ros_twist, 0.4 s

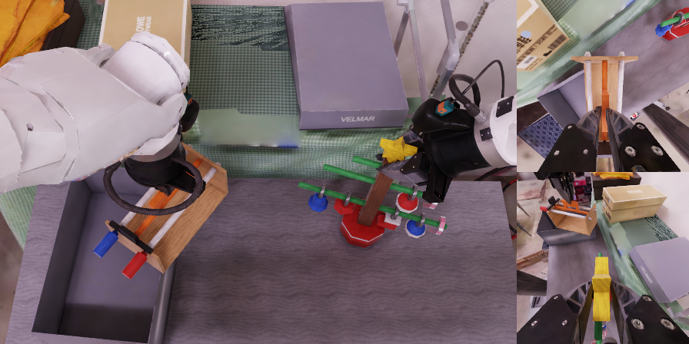R 390 -179 161, 17 61 -77, 96 -27 -1, 22. L 360 140 132, 1 1 -100, -57 -82 -2, 10. Camera 24 3 876, 44 0 -90, 1 -100 0

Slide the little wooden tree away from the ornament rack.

right_twist: {linear: {x: 0.016, y: -0.055, z: -0.002}, angular: {x: 0.00, y: 0.01, z: 0.26}}
right_gripper: {position: 0.000}
left_twist: {linear: {x: 0.043, y: -0.135, z: -0.001}, angular: {x: 0.01, y: 0.01, z: -0.71}}
left_gripper: {position: 0.000}
